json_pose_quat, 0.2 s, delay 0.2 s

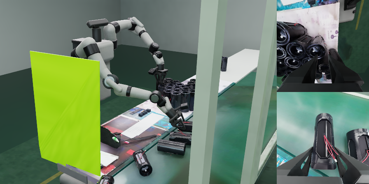R 654 -8 45, 65 29 -70, 41 -91 0, 63. L 291 320 171, 0 0 -100, -99 16 0, 31. Camera 1313 -1445 828, -53 77 -34, 82 57 0
{"right": {"position": [0.654, -0.008, 0.045], "rotation": [0.080, -0.901, -0.195, -0.379], "gripper": 0.063}, "left": {"position": [0.291, 0.320, 0.171], "rotation": [0.000, -0.648, 0.761, 0.000], "gripper": 0.031}}

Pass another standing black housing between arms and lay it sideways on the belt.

{"right": {"position": [0.654, -0.010, 0.030], "rotation": [0.080, -0.901, -0.194, -0.379], "gripper": 0.022}, "left": {"position": [0.293, 0.322, 0.157], "rotation": [0.007, -0.586, 0.810, -0.001], "gripper": 0.032}}
